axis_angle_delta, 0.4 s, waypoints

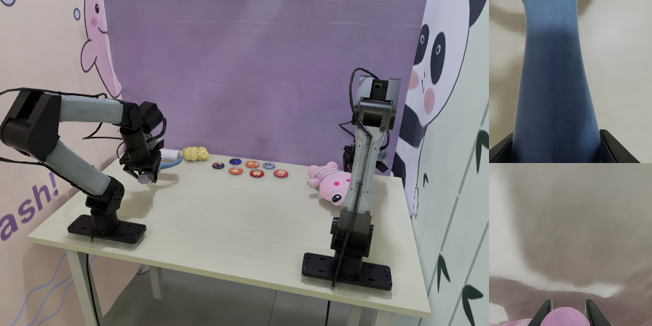R 405 -312 40, -2 24 -97, -90 -42 -9, 19. L 180 276 82, 29 2 -96, 1 -100 -1, 44. Camera -698 -236 666, 85 21 -48, 24 -97 1

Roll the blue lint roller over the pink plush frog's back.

right position: 0.4 0.0 1.2; rotation: -0.08 -1.00 0.00 1.6; gripper: 1.2
left position: 0.7 -0.1 1.4; rotation: -0.08 -1.00 0.00 2.4; gripper: 3.7
